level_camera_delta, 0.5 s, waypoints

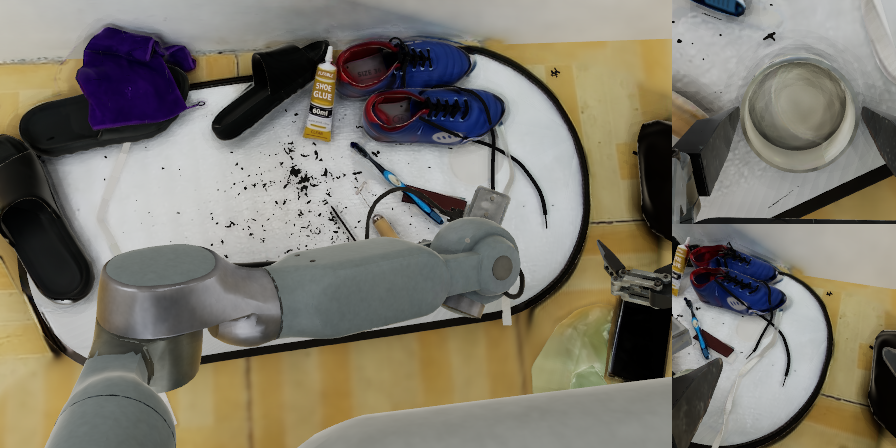R 359 970 244, -29 57 77, 93 -1 36, 101. L 169 1181 235, 6 98 17, 93 0 -36, 77. Camera 1203, 0 97 25, 100 0 0

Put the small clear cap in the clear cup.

L492454502500500500501
